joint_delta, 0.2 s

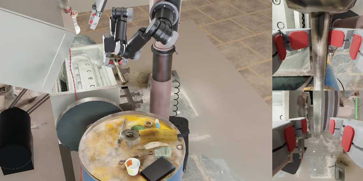R joints -37 66 -147 95 43 -86 -148, 570 -324 175, 38 14 -92, 35 -94 0, 62. L joints -124 -106 158 -105 -33 125 -22, 302 135 108, 2 -6 -100, -93 -36 1, 0. Torso joints 207. Base. Head 14 58. Camera -60 1996 1378, 10 -79 -61, -99 -12 0

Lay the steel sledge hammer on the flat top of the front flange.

R500500500500500500500499 L525487493506537510526500 B500500500 E499500
